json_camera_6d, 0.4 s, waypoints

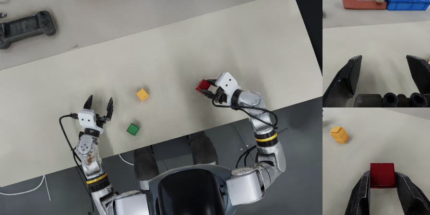R 145 -68 902, -73 -33 60, 55 -80 23, 32. L -200 -27 916, 17 -92 34, 98 13 -15, 63. Camera 960, -1 -10 -99
{"right": {"position": [0.145, -0.068, 0.902], "rotation": [-0.400, -0.499, -0.768, 0.551, -0.801, 0.233], "gripper": 0.032}, "left": {"position": [-0.200, -0.027, 0.916], "rotation": [-0.093, -0.363, -0.927, 0.981, 0.125, -0.148], "gripper": 0.063}}

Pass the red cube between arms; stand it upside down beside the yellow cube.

{"right": {"position": [0.094, -0.115, 0.849], "rotation": [0.074, -0.677, -0.732, 0.419, -0.645, 0.639], "gripper": 0.000}, "left": {"position": [-0.135, -0.068, 0.866], "rotation": [-0.517, -0.367, -0.773, 0.739, 0.264, -0.620], "gripper": 0.062}}
